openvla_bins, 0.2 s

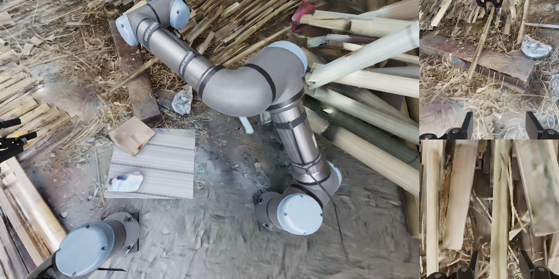R -160 -482 823, 11 5 99, 65 75 -10, 48. L -527 -32 487, 38 -42 82, 77 63 -3, 60. Camera 765, 7 -34 -94

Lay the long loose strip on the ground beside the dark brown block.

128 128 128 128 128 128 140 128 128 128 128 128 128 175
